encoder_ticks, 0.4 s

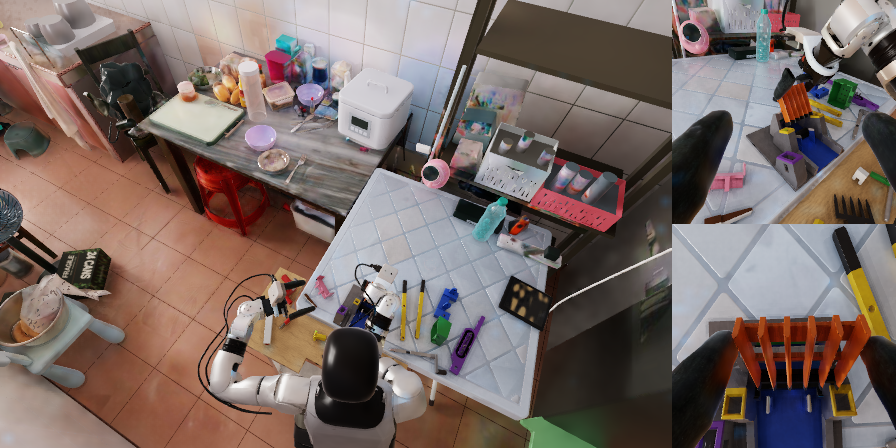R joints -75 26 -49 -1 42 90 -90, 352 -90 126, 45 -21 -87, -45 -89 -2, 73. L joints -7 76 10 -10 -73 13 -57, 273 138 235, 39 -92 -6, -91 -40 12, 82. Camera -139 36 1199, 57 3 -82, 8 -100 2
1200,2344,1494,2033,2521,3075,1021,73,1973,2910,2158,1940,1214,2197,1405,82

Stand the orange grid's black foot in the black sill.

1187,2361,1498,2021,2442,3093,1088,32,1973,2910,2158,1940,1214,2197,1405,83
